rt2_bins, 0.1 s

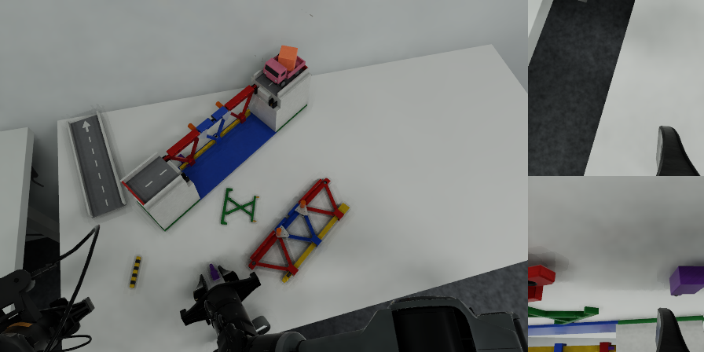R 236 118 34, 69 16 -70, -22 97 0, 31. L 224 362 127, 39 11 -91, 27 -96 0, 33. Camera 98 54 740, 41 -11 -90, -26 -97 0

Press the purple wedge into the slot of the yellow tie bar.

0 128 128 127 128 128 128 174 128 128 128 128 128 128 171
